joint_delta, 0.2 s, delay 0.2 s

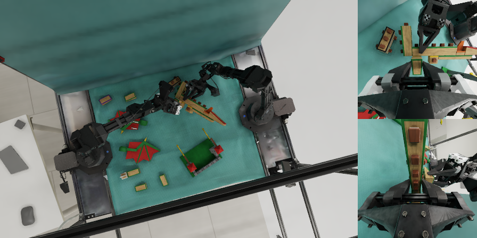R joints -52 21 32 79 71 149, 163 -96 100, -53 77 -37, 8 47 88, 31. L joints 20 15 14 -19 23 -13, 155 -37 128, 10 -63 -77, -69 -60 40, 31. Camera -94 22 1495, 12 -4 -99, -24 -97 1

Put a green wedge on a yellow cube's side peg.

R500500500500500500469 L499508496498501504469
